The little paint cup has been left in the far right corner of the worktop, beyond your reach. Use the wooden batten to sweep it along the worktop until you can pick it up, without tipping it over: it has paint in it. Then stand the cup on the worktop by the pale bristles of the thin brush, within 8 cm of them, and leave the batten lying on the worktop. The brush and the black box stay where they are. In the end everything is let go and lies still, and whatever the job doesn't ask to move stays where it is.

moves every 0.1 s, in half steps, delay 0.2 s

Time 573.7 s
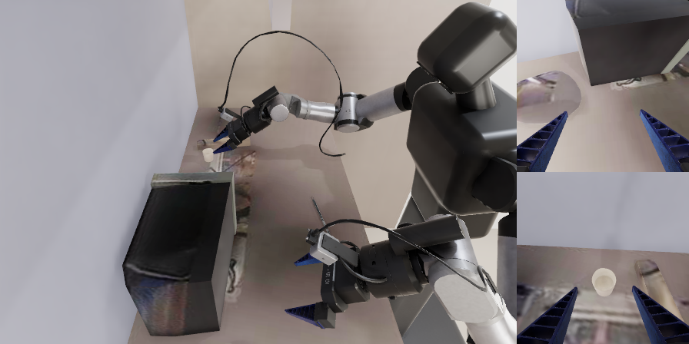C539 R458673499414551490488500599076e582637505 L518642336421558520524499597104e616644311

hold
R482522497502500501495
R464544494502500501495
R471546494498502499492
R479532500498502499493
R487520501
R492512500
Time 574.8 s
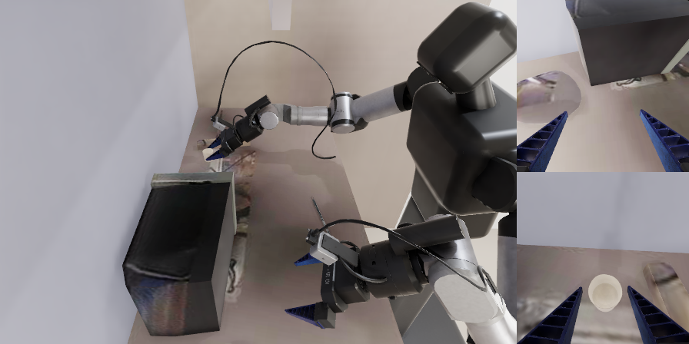C539 R450682498414550490488500599062e575634497 L518642336421558520524499597104e616644311

R500500500500500500492
R500500500500500500492
R500500500500500500492
R500500500500500500492
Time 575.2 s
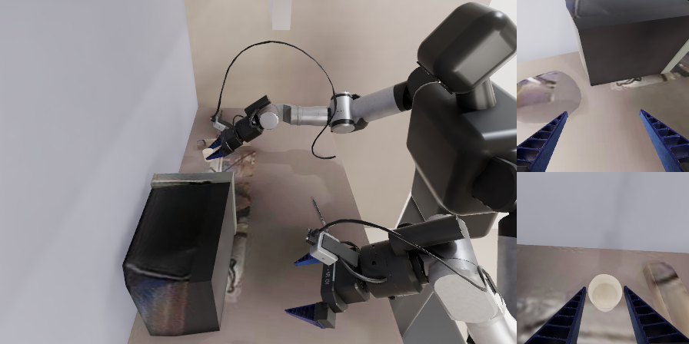C539 R450682498414550490488500599052e575634497 L518642336421558520524499597104e616644311

R500500500500500500492
R500500500500500500492
R500500500500500500492
R500500500500500500492
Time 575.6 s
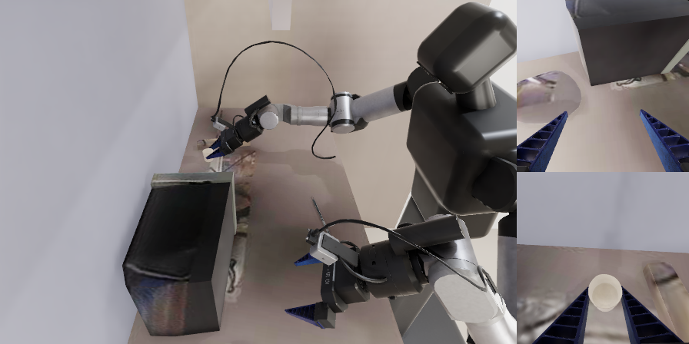C539 R450682498414550490488500599041e575634497 L518642336421558520524499597104e616644311

R500500500500500500495
R500500500500500500495
R530462504500500500506
R562426507
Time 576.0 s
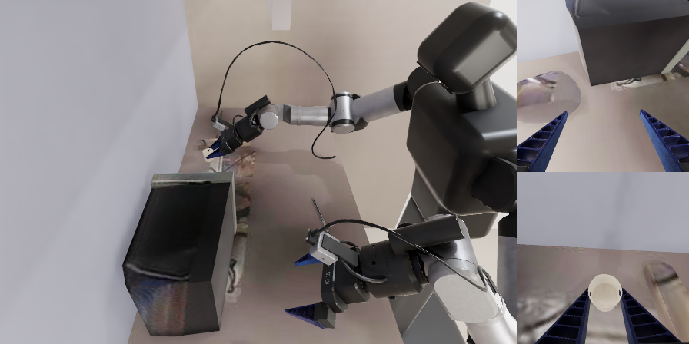C539 R450682498414550490488500599039e576634499 L518642336421558520524499597104e616644311

R562442509
R546478505
R538500506
R529498508
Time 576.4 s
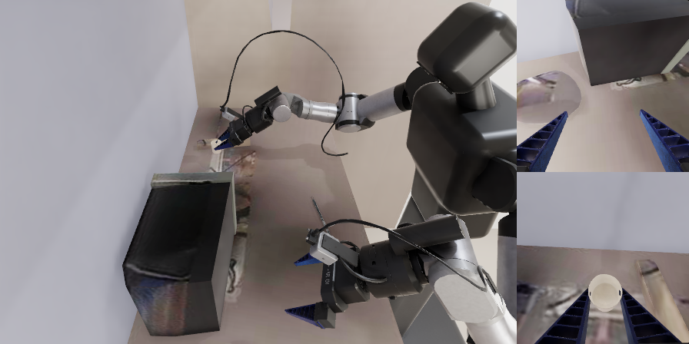C539 R460672498414550490488500599039e585639507 L518642336421558520524499597104e616644311

R523496506
R520498510
R516498509
R512500508
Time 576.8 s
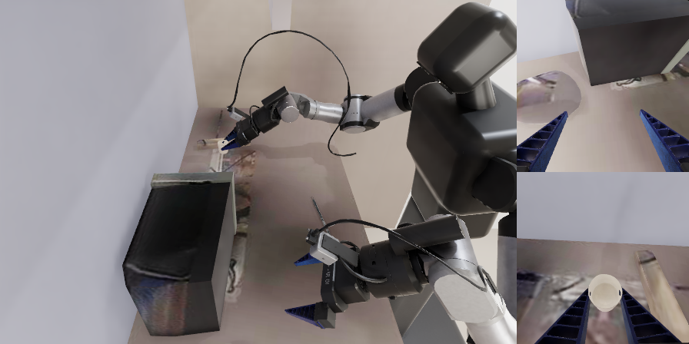C539 R466672499414550489488500599039e590642510 L518642336421558520524499597104e616644311

R512498508
R512498508
R510500507
R510500507
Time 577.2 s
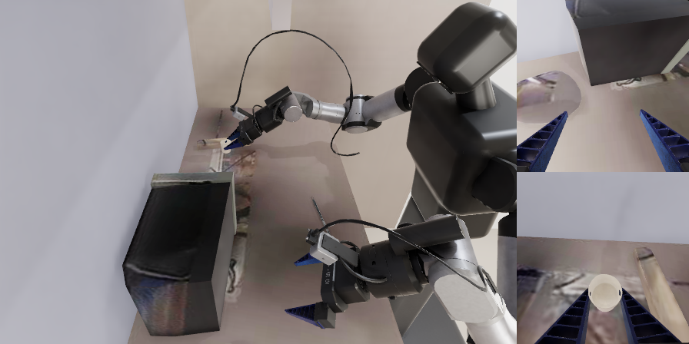C539 R468672499414550489488500599039e592642511 L518642336421558520524499597104e616644311

R506500508
R502498507
R502498507
R502498507
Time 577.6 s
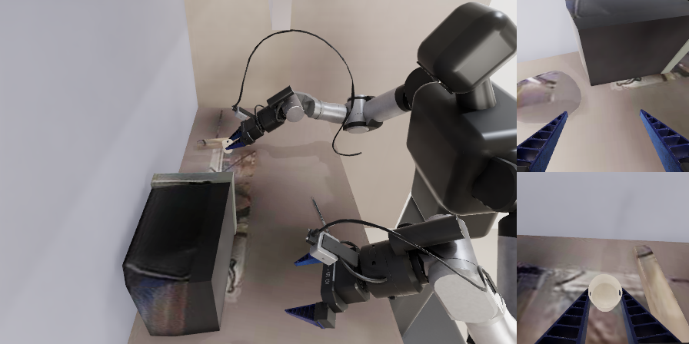C539 R470672499414550489488500599039e594643512 L518642336421558520524499597104e616644311

R500500506
R500502506
R501500504
hold
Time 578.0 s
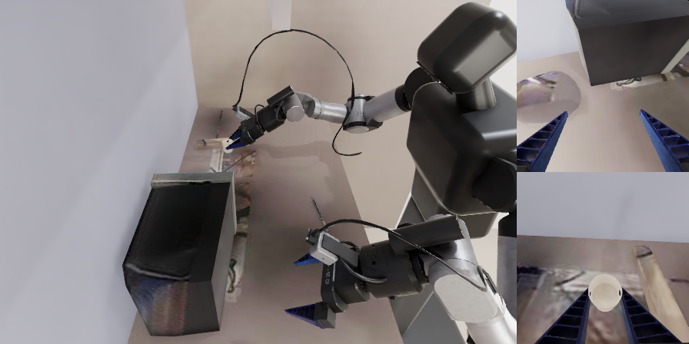C539 R470672499414550489488500599039e594643512 L518642336421558520524499597104e616644311

hold
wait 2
R502502478500496500500e499502498
R506504410502480499500e494504490
R522508319502458499500e487508480
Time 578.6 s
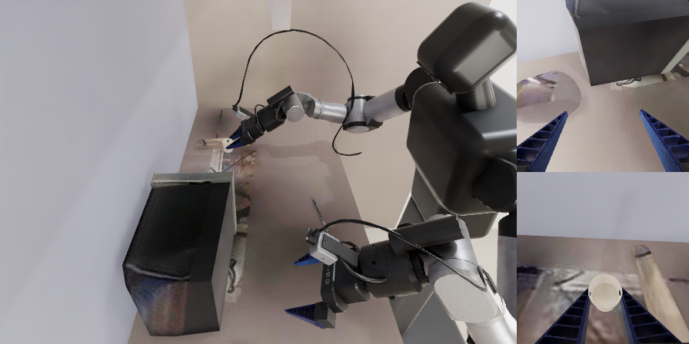C539 R470672499414550489488500599039e593643511 L518642336421558520524499597104e616644311

R548508239502438501500e483512470
R590510193502424501500e481514464
R567506307500452500500e488508476
R598502305500450500500e488508476
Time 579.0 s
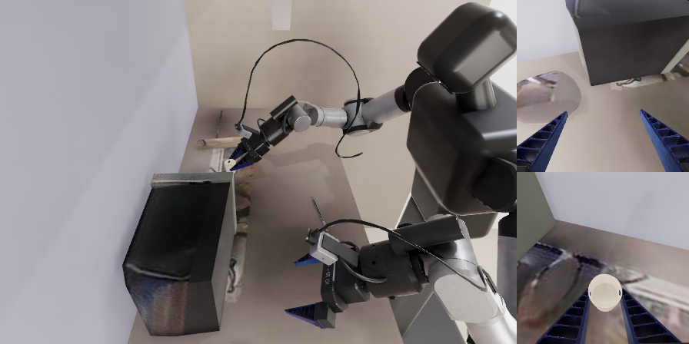C539 R477674460422551463456498590039e592645508 L518642336421558520524499597104e616644311

R665504243502428501500e484510467
R628502309498446499500e487508471
R643502347498448499500e490506476
R700500321498434499500e487506471
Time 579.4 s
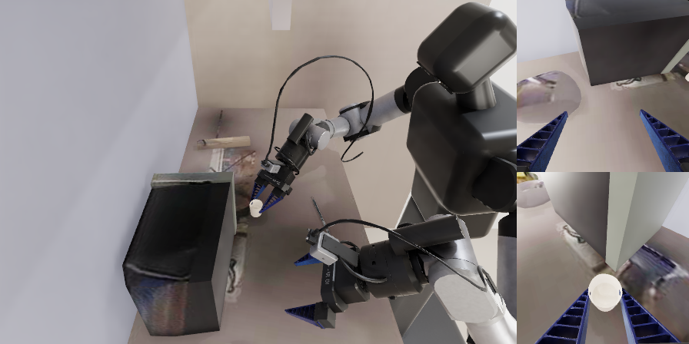C539 R502675415444551435423498564039e589647502 L518642336421558520524499597104e616644311

R736496319497428497500e487508465
R689496383499444498500e489504474
R617494437498466499500e494502484
R548496476498486499500e498502493
